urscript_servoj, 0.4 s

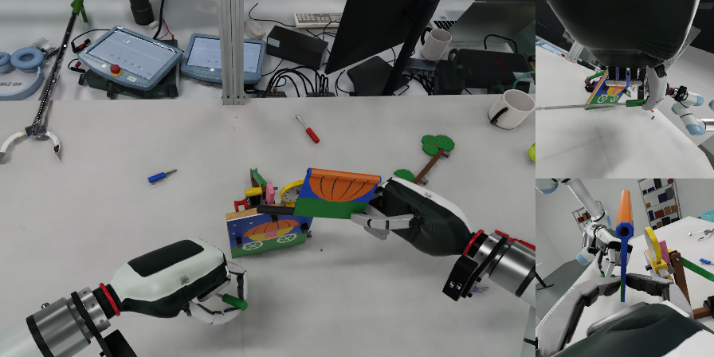R joints 32 -96 104 2 71 -207, 451 -196 259, -14 99 1, 92 13 -36, 4, tips 22 116 198, 29 134 200, 11 102 144, -14 105 142, -31 108 141. L joints -13 -105 -104 -179 -67 -98, 319 -1 176, -30 -69 -66, 89 -45 6, 14, tips -28 104 208, -30 133 209, -15 98 148, 10 103 143, 26 109 141. Camera 189 -13 804, 52 -6 -85, -5 -100 4
servoj([0.5605, -1.6744, 1.8164, 0.0393, 1.2442, -3.6183]) # right
rq_move(244) # right
set_thumb([0.022, 0.116, 0.198]) # right
set_index([0.029, 0.134, 0.200]) # right
set_middle([0.011, 0.102, 0.144]) # right
set_ring([-0.014, 0.105, 0.142]) # right
set_little([-0.031, 0.108, 0.141]) # right
servoj([-0.2227, -1.8304, -1.8156, -3.1266, -1.1634, -1.7055]) # left
rq_move(218) # left
set_thumb([-0.028, 0.104, 0.208]) # left
set_index([-0.030, 0.133, 0.209]) # left
set_middle([-0.015, 0.098, 0.148]) # left
set_ring([0.010, 0.103, 0.143]) # left
set_little([0.026, 0.109, 0.141]) # left

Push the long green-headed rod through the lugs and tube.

servoj([0.5542, -1.6754, 1.7537, -0.0857, 1.4513, -3.6275]) # right
rq_move(255) # right
set_thumb([0.022, 0.115, 0.199]) # right
servoj([-0.2635, -1.9814, -1.6882, -3.2347, -1.2666, -1.7580]) # left
rq_move(255) # left
set_thumb([-0.028, 0.103, 0.208]) # left
set_little([0.026, 0.109, 0.140]) # left
